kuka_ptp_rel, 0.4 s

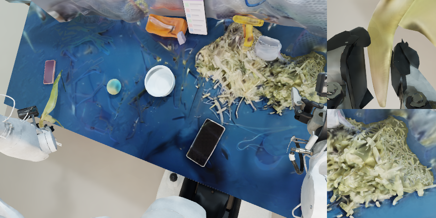R joints -88 -75 91 -127 -75 1 63, 463 -245 240, 82 11 -56, 14 -99 0, 120. L joints -17 -45 119 -103 -88 19 44, 105 728 131, 6 81 -58, 53 -52 -67, 14. Camera 333 -126 775, 0 41 -91, 26 -88 -40

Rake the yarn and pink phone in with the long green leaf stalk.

L: PTP_REL {A1 5.02, A2 3.43, A3 0.99, A4 12.60, A5 4.40, A6 -4.17, A7 -8.73}
L: GRIP(0.0)
